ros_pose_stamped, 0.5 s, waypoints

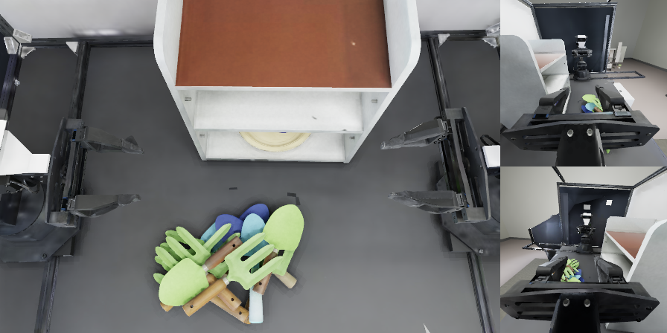R -10 -177 310, -3 100 3, 100 3 3, 63. L -4 176 292, -1 -100 -1, -100 1 1, 63. Camera -160 3 791, 31 2 -95, -1 -100 -2
right_pose: {position: {x: -0.0097, y: -0.1774, z: 0.3103}, orientation: {x: -0.476, y: -0.506, z: -0.507, w: 0.510}}
right_gripper: {position: 0.0626}
left_pose: {position: {x: -0.0041, y: 0.1760, z: 0.2925}, orientation: {x: 0.503, y: -0.503, z: 0.492, w: 0.502}}
left_gripper: {position: 0.0626}

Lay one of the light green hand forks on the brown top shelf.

right_pose: {position: {x: -0.0091, y: -0.1588, z: 0.3151}, orientation: {x: -0.534, y: -0.515, z: -0.453, w: 0.494}}
left_pose: {position: {x: -0.0178, y: 0.1586, z: 0.2841}, orientation: {x: 0.543, y: -0.524, z: 0.428, w: 0.498}}
